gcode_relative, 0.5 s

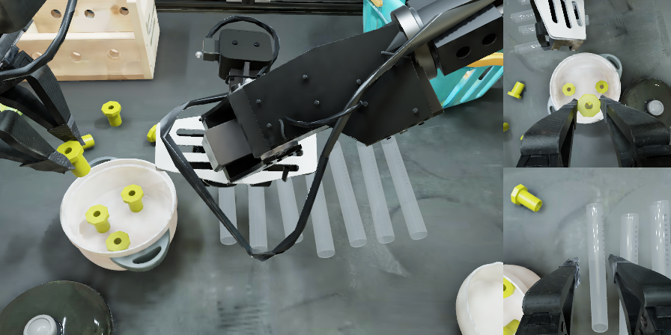R 39 24 33, 49 16 -86, 8 -99 -14, 27. L -23 156 139, -5 -58 -81, -100 9 0, 20. Camera -266 1 426, 62 -2 -78, 0 -100 2

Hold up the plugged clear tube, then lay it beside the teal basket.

T1 G91 G1 X0.2 Y1.1 Z-9.2 A-0.6 B0.0 C0.2 S27.0
T2 G91 G1 X0.0 Y0.0 Z0.0 A0.0 B0.0 C0.0 S0.0
